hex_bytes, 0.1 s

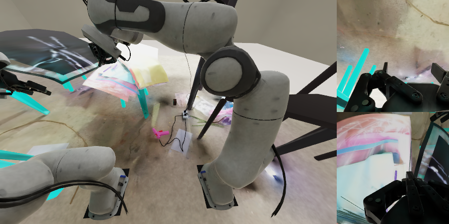R -373 209 557, -63 78 3, -78 -63 3, 1. L -672 322 421, -2 89 46, -100 -1 -3, 88. Camera 697, 2 72 69, 100 -3 0

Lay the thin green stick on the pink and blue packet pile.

7E97FB82C7F67F87FFFFF800800800800800800000
